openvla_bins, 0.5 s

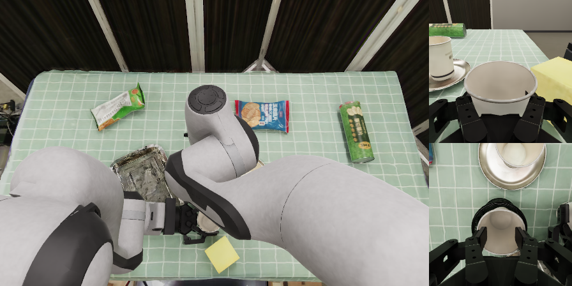R -20 45 782, -2 38 93, 1 93 -38, 42. L -1 228 799, 95 11 30, 1 93 -37, 59. Camera 870, 1 -37 -93

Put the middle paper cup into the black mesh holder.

128 135 144 128 128 128 126 128 128 128 128 128 128 177
